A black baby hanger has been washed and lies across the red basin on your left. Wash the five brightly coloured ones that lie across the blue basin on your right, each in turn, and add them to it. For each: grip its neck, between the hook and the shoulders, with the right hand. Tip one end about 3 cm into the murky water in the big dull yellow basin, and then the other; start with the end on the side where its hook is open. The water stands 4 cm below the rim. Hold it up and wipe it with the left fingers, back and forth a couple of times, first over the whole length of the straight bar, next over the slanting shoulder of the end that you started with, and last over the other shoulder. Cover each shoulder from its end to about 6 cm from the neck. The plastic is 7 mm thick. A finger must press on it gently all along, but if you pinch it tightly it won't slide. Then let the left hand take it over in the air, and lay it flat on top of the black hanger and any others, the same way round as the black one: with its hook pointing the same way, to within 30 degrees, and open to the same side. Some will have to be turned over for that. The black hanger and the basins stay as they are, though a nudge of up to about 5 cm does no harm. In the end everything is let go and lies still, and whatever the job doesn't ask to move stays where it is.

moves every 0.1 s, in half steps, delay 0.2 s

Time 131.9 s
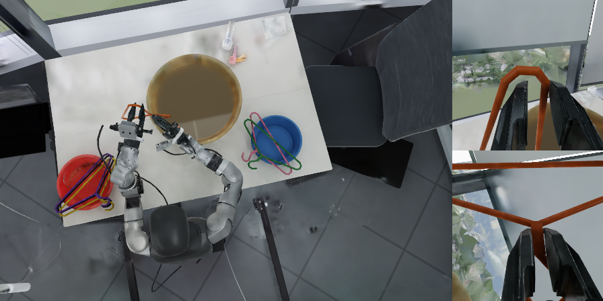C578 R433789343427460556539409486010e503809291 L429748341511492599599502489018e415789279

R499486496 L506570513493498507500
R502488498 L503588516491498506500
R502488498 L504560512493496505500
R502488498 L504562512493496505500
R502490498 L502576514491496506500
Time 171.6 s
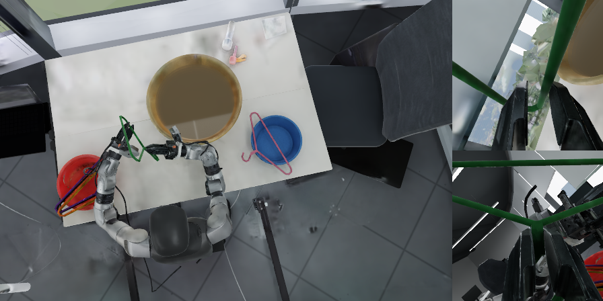C578 R429787311410457494463569562010e489826284 L413793336540498592542589484017e386816254

L542462447506508499500
L537466452506508499500
L522488470506504499500
L508508485
L491512467496508488500
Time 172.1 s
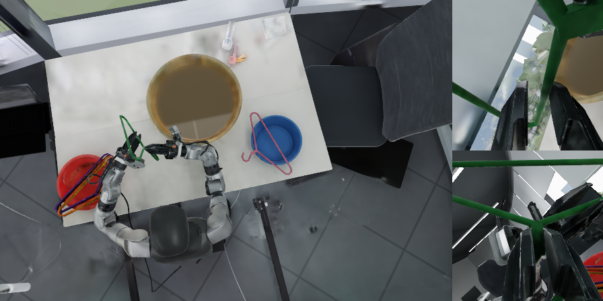C578 R429787311410457494463569562010e489826284 L421788326544494589542589485017e385818250

L481502446492516477500
L493476440487524468500
L510450448488526465500
L521438452486526466500
L523446454484526466500
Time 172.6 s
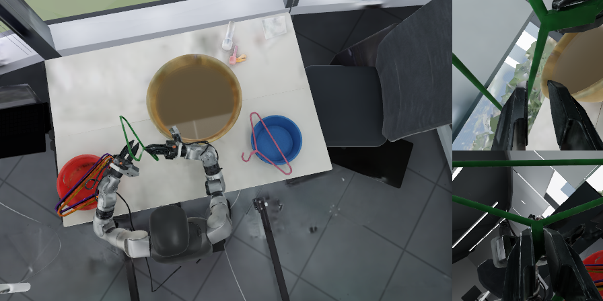C578 R429787311410457494463569562010e489826284 L418789318550493586553581476017e384821244

L527452453483526468500
L527454453483526468500
L531458451483526466500
L531462451483526466500
L543468487483526466500
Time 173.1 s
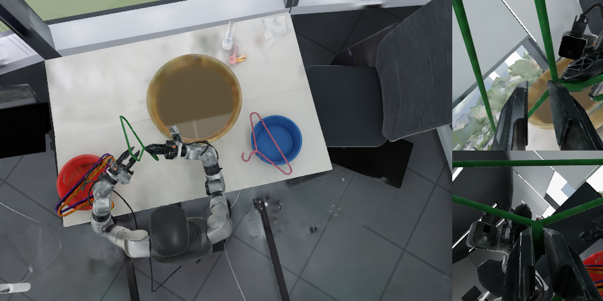C578 R429787311410457494463569562010e489826284 L422777309562487577566562458017e384818247

L552476524483526466500
L540494532484518478500
L512504526489508492500
L495500517494502501500
L499468494498504500500
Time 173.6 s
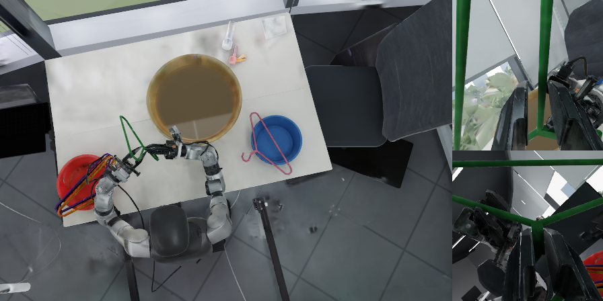C578 R429787311410457494463569562010e489826284 L430770309570479569570542442017e387816254

L504440477
R500504498 L507408456503500495500
R500504498 L508394448505500495500
R500504498 L508402450503500495500
L506418459
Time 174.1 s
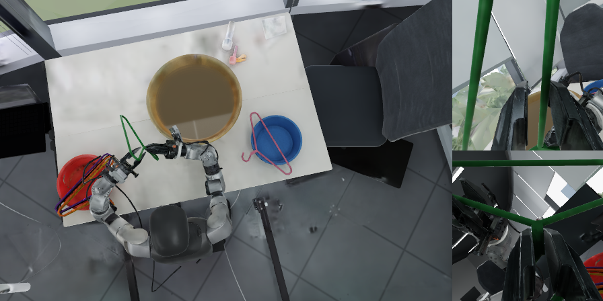C578 R429786311410457494463569563010e489826284 L431759305572480566567543440017e386809258

L497484496493500497500
L490538526493498497500
L489550532
R501494496 L490548528500496502500
R499494496 L489554532
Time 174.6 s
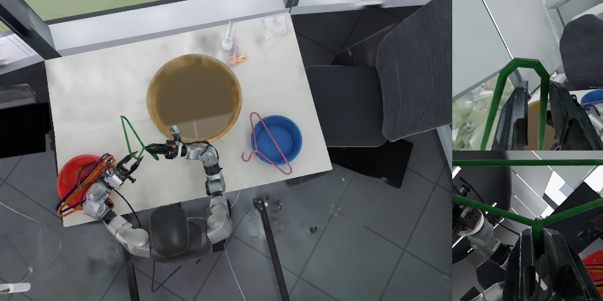C578 R429788312409458495464570562010e489826284 L432752301572479566568541439017e386801259

R499494496 L486572541498496502500
R499496496 L493550530
R499496496 L493550530501496504500
R499496496 L490560536499496504500
L489554534496496503500
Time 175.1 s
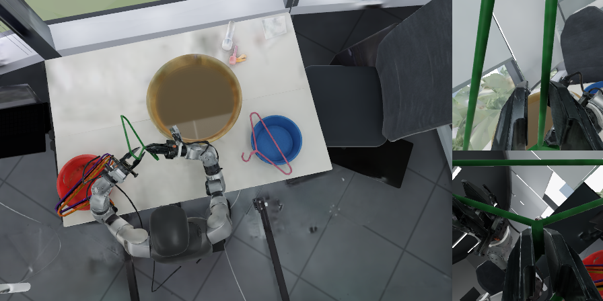C578 R429787312410458495464570562010e489826284 L430764307572479566568541439017e386812257

L497496505
L505450479502498500500
L510410458
R498510502 L509382444507498493500
R501512504 L508392446503498493500
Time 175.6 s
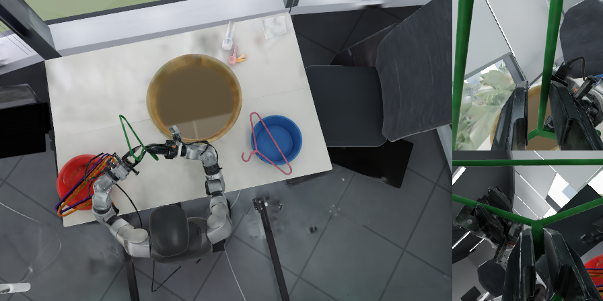C578 R429786311411456494462568563010e489826284 L430766308572482567567542439017e387812256

R501510506 L505410457499500494500
R501508508 L495478493
R501506506 L488536524494498499500
R501502504 L489550532494496499500
L491548530
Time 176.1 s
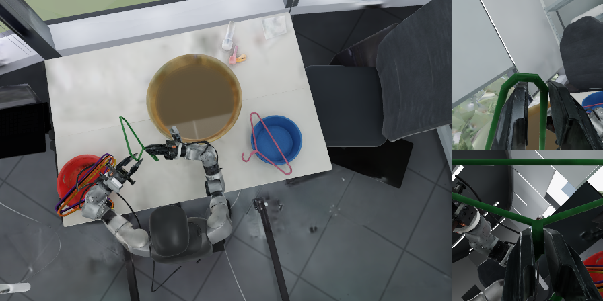C578 R429787311410457494463569562010e489826284 L432749299572478565567543440017e386798260

R500496500 L491556534500496502500
L488574542
L493546530
L493548530499496504500
L489556534497496505500
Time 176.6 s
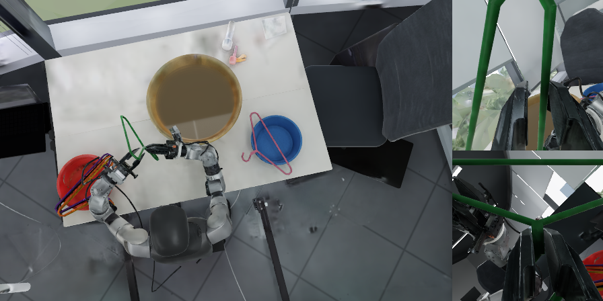C578 R429787312410457495464570562010e489826284 L430762306572479566568541439017e386810257

L489552532496496503500
L501522504506500497500
L511498482511504490500
L510484476518508483500
R501502504 L511466470525516482500
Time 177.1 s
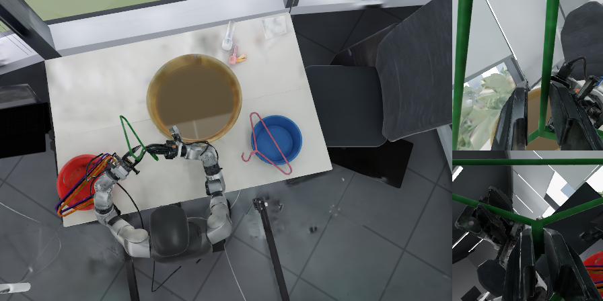C578 R429787311410457494463569562010e489826284 L429770310571478567568541440017e388817255

R501502504 L508464474527518479500
R501502504 L506466477527516479500
L504468477527516478500
L506466477527518479500
L507468479527518479500
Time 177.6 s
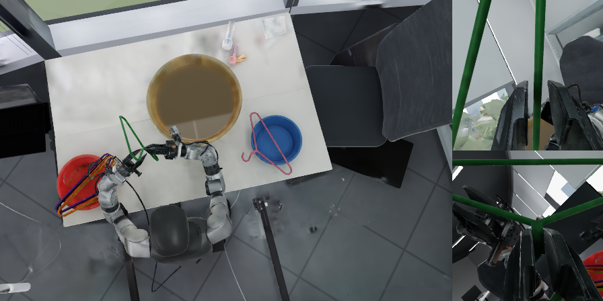C578 R429787311410457494463569562010e489826284 L431764304572456554569540440017e393823256

L509468478527518479500
L510468476527518481500
L512468474529518481500
L511480482518514489500
L513492490510508496500
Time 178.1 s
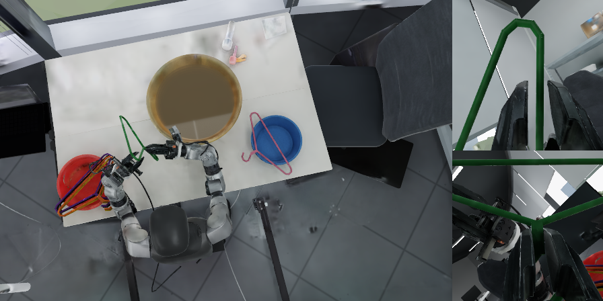C578 R429787311410457494463569562010e489826284 L430757300567434534570540440017e400827260

L512498496
L514498496
L514500496
L513500494
L509498494
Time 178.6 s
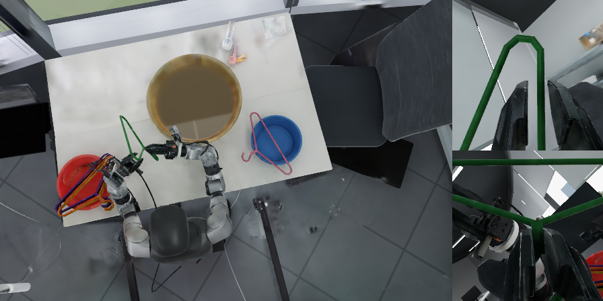C578 R429787311410457494463569562010e489826284 L430755299565429529570540441017e403827262

L507498495
L504498497
hold
hold
hold
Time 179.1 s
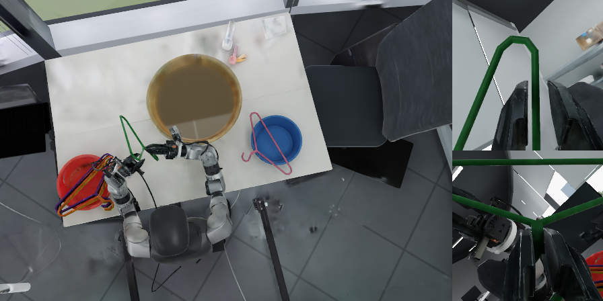C578 R429787311410457494463569562010e489826284 L432755299566430527569541440017e403827262

hold
L498500500
L494498503497500496500
L494498503497500496482
L494498501499500496482
L498500498500500498494
L498500498500500498494
L498500498500500500494
R500500500500500500517
R498500500500500500517
R500500500500500500514
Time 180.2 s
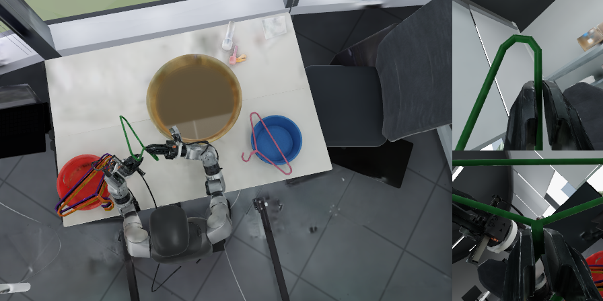C578 R429787311410457494463569562011e489826284 L431755299565430528569540440007e403827262

hold
hold
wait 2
R525514502
R552528506500502500500
R572536505500504500500
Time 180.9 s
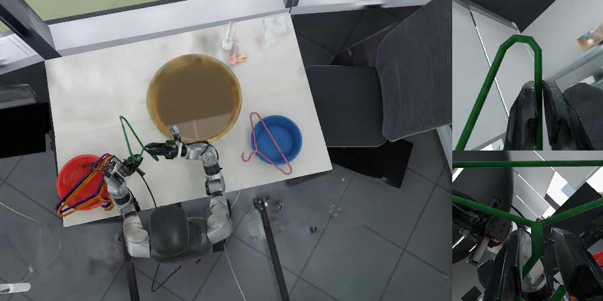C578 R430787311410457494463569562026e490826284 L431755299565430528569540440007e403827262

R548518498
R539512516505514495500 L491510507490496504494
R538510533506528489500 L480522515481494509494
R544516548506540485500 L473530521473492510494
R539514553505544483500 L471530521471492511494
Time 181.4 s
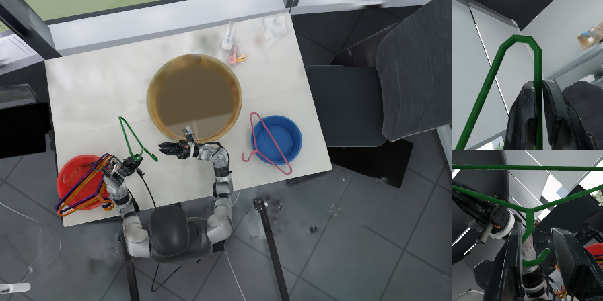C578 R440793314409459500469570564026e497829282 L430756300566432531569539439007e402827261

R537512553505544483500 L473530521471492511494
R539514555505546481500 L471530521471490511494
R541514552505546481500 L471530519473490508494
R543514552505546481500 L468532517473490508494
R544514550503546479500 L470532517471490509494
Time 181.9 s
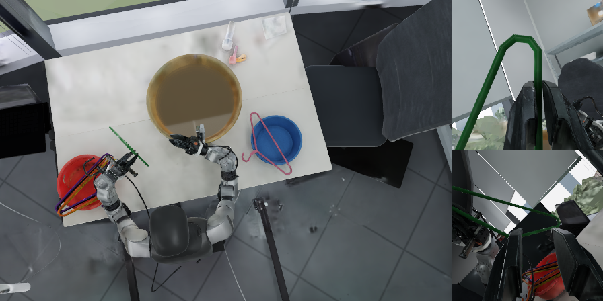C578 R448797324408471528499570571026e502831279 L424763304569447549570533436007e394826256

R546514549501546480500 L468532517471490511494
R550512547501546480500 L468534517471488511494
R552512546501546480500 L464536516471488509494
R556514544499546480500 L466536514471488509494
R557514542499546480500 L464536514471488509494
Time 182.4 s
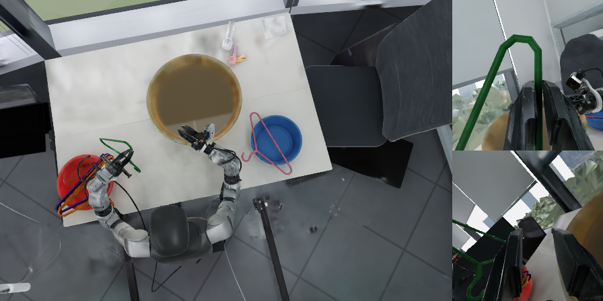C578 R457800334419484556532567567026e504832277 L419771308569466563572526435007e388822250

R561514539497546480500 L464536514471488509494
R563514537497546480500 L463536512471488509494
R564516532495546481500 L463538510473488508494
R566516530495546481500 L461540508473486508494
R569516526493546481500 L461540508473486508494
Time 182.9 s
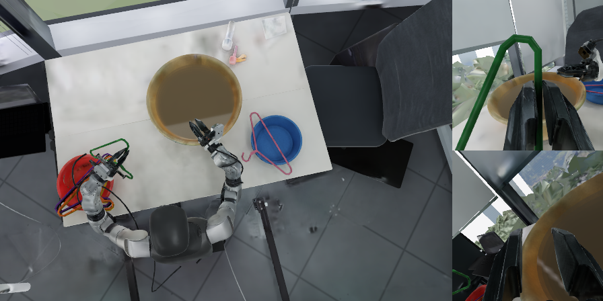C578 R467802342439496579560562550026e505832276 L413779310566487574575518436007e384818246

R570518521491546481500 L461540508471486509494
R572520517491546481500 L459540507473486510494
R573520515491546481500 L459544507471486511494
R575522510489546482500 L456544505471484511494
R574522506487546484500 L456544505471484511494
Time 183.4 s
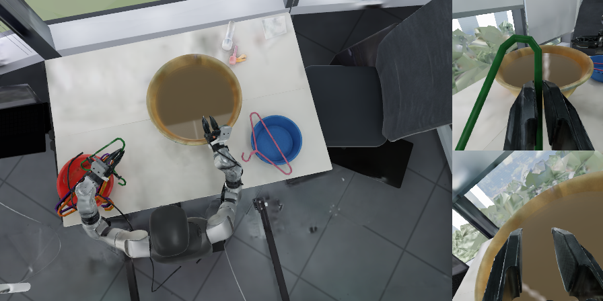C578 R480806346467508594580555524026e505833276 L406788312560508580579511440007e381813242

R575522500485546484500 L456548505473484510494
R574524496485546484500 L454548503474484512494
R574524492485546484500 L452548502472484513494
R571524489483544484500 L451548500472484513494
R570528483481544485500 L451550500471482511494
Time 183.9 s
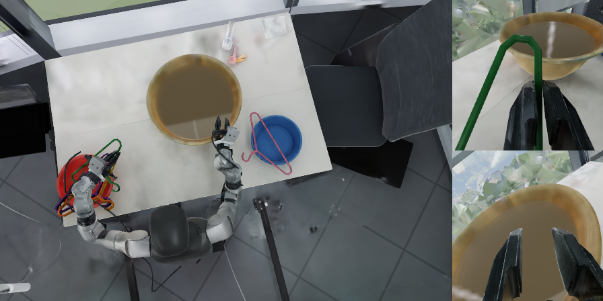C578 R494811347500520598588546490026e505833276 L399799312551531580583506445007e379809239

R570532479481542485500 L451548498474482512494
R569534475480542487500 L449546498476484512494
R570540471478544487500 L449548496476484512494
R567544465476542488500 L449546496476484512494
R569548463474542488500 L448548494474482512494
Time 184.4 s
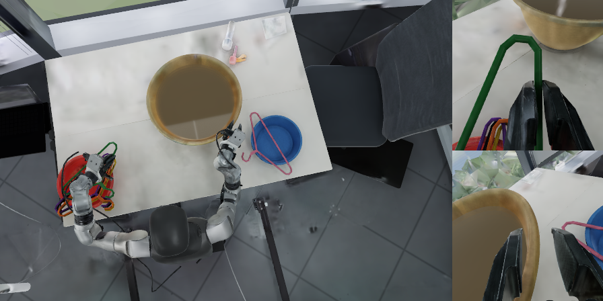C578 R508817344531532589584534458026e504833275 L391811312540552575588501452007e378805238

R568550457474542488500e479512493 L448548492474482512494
R566550455472542488500e473512494 L448550490473482510494
R545534466480528491500 L460530492483486509494
R544522469484526490500 L463526494485488508494
R535526468483524493500 L465522493485488508494
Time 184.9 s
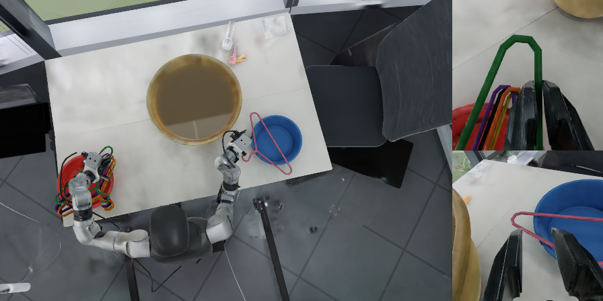C578 R520827336556544570570519431026e500835274 L383822310530569566592499460007e378802239

R535530466481524493500e475506498 L463522494485488510494
R525520476485516494500e472504502 L471514495491490507494
R523516478487514494500 L473510496493490507494
R525508480491514491500 L475506498495490505494
R519510481491512493500 L475506498495492507494
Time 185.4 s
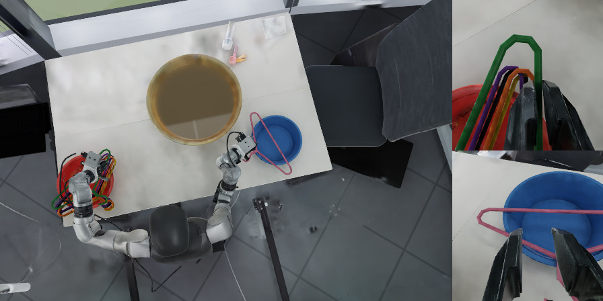C578 R526831331566550556560509420026e497836274 L379829309524577559593499464007e378801241

R516512483491512495500e478500501 L477506498495492505494
R512512486491510495500e474500502 L480504499497494505494
R516510485491510493500 L480502499497494505494
R518504485493510491500 L482504501497494505494
R512504488493508493500 L482500503499494504494
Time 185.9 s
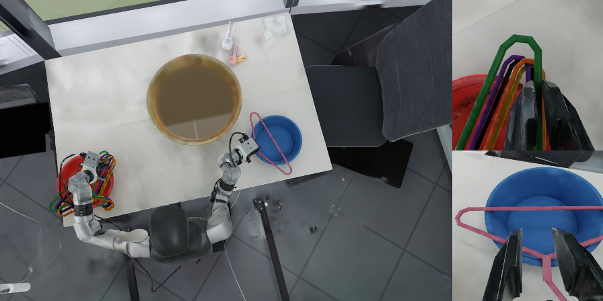C578 R529834328571552547553504415026e494836274 L376832308520581555595499468007e378801242

R507504491493506495500e486498502 L486498502501494504494
R503504493495502497500e486498502 L488496502
L490492504
R504494497 L492492503
R500496500 L492492503
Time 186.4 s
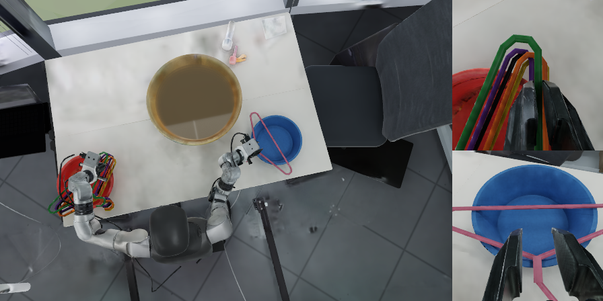C578 R531836326573553543550501413026e492836275 L375833307518583553595499469007e378801242

R500496500 L493490505
R498496502 L492492503
L494496503
L496496503
hold
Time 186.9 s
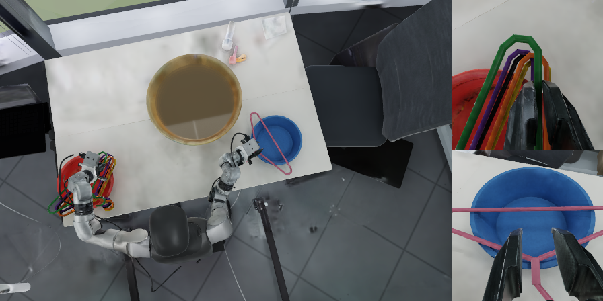C578 R531835326574552543550500413026e492836275 L374832308517583554595500470007e378801242

hold
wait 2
R491520493492500513500 L501512506
R482542489484500529500 L500526510498500498494
R478564487481500535500 L499536508
R478578489481498535500 L496542501
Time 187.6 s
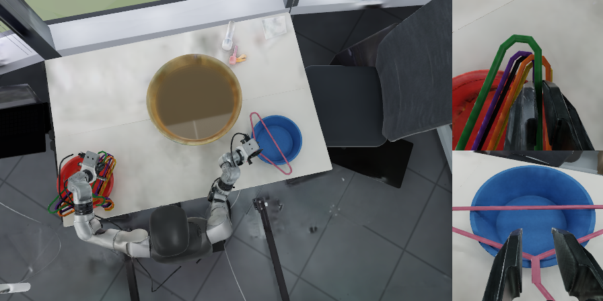C578 R531836326573555541550500413026e491836275 L374833308517582555595500470007e378801242

R485564492487498522500 L497538496
R489548498494498511500e486506490 L498532498
R492528503e489506492 L500520500
R498516500 L500514500
R500506502 L498508498
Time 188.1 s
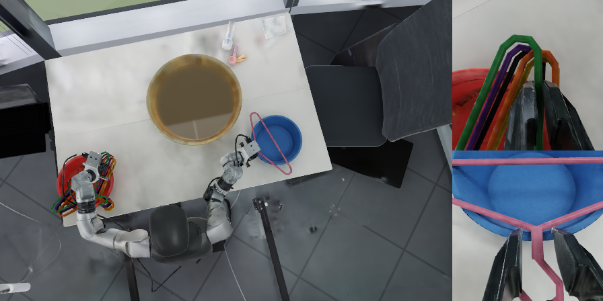C578 R527848324562570535550500413026e488835275 L374840309517583553595499470007e379805243

R498504502 L500506498
R496502503 L500504498
R496502503 L500504498
R496502501500498500473 L500504498498500500514
R496502501500498500473 L500504498498500500505
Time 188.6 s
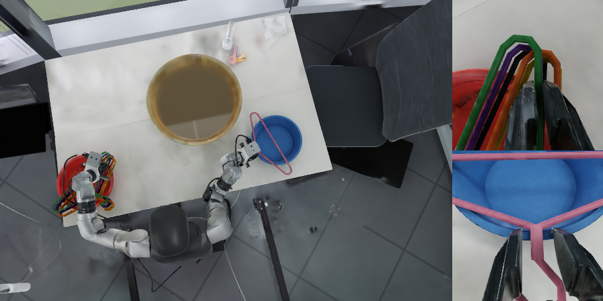C578 R528849324562570535549500413026e487836274 L374841309517583554595500470007e379806243

R498500500500500500486 L502504498
R498500500500500502491 L502502498
R498500500500500500491
R498500502500500502491
hold
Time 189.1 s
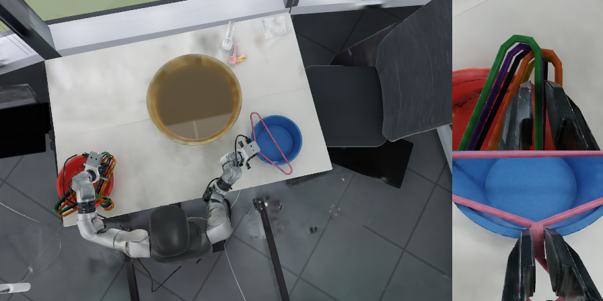C578 R527850324562570535549500413010e487836274 L374842309517583554596500470012e379806243

R500488500 L499490494
R500476500 L498482488
R513456508507500491491 L495464481502500500505
R529444514511500482491 L495452479502500498505
R544440523518500471490 L497442482
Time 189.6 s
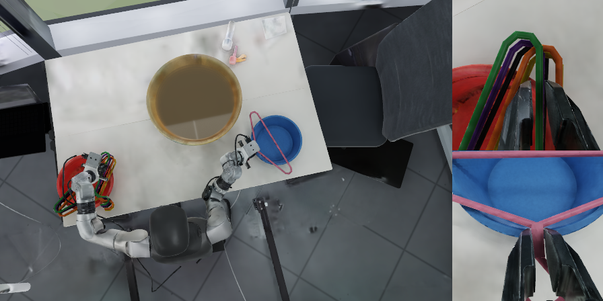C578 R527847324561571535550500413010e487835276 L373840308515583553596501471012e378805242

R547446527519500467490 L502442488
R532466521515500477490 L503460493
R514482512508500489490 L501484496
R503494504
R506496499
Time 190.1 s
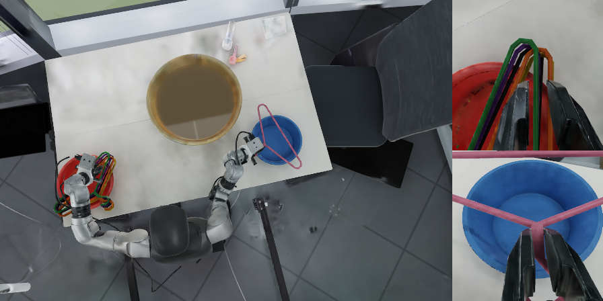C578 R534839328572555542550500413010e493835276 L372830305516583554596501471016e378799240

R506496499
R506496499 L500496500
R506496499
R504498499
hold
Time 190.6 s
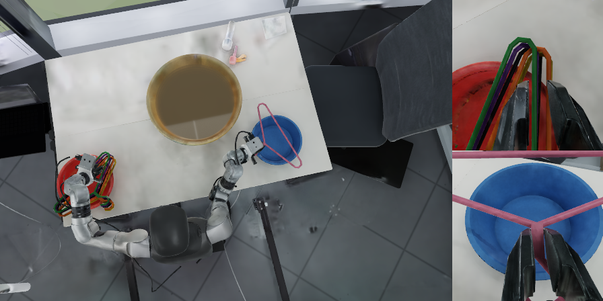C578 R535838328573554542550500413010e493835276 L372830305516583553596500471016e378799240

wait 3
R491476518507490495490
R481452533515478490490
R478448538514478488490
R470444541516474487490
R463442546518470487490
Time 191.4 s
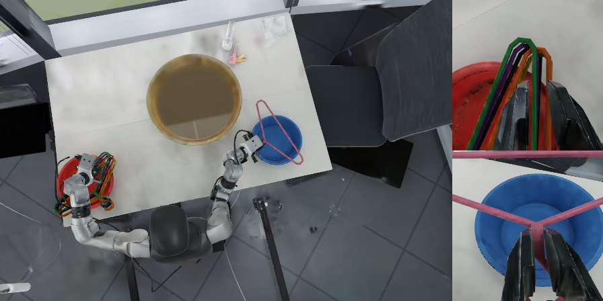C578 R534834331573549548555501416010e494834276 L372830305516583554596500471016e378799240

R466448538517472489490
R460448539514470488490
R452446542512466484490
R461458533510474486490
R454460532508470487490
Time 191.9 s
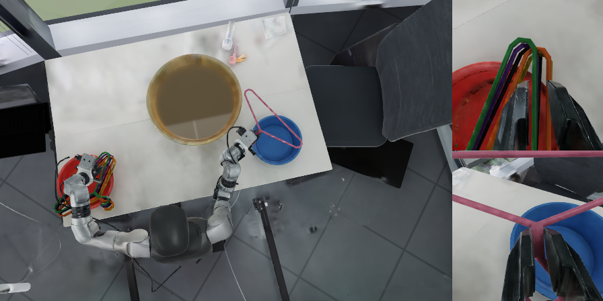C578 R528823339566536566570503429010e497833278 L372830305516583554596500471016e378799240

R447456535510466486490
R461464524508474489490
R453468524508472489490
R444464527508466487490
R430462529507460483490
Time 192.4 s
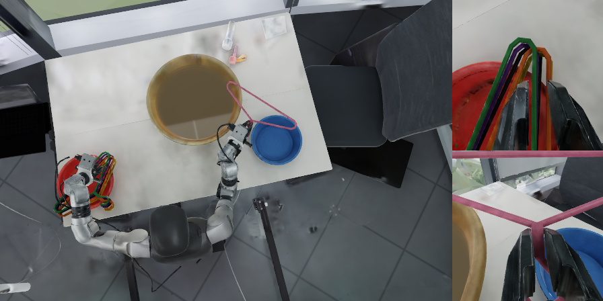C578 R520815346554525581584497445010e501830280 L372830305516583554596500471016e378799240

R422466529505456483490
R415474526505456483490
R415478524505456483490
R414486520506456485490
R411492516504456485490
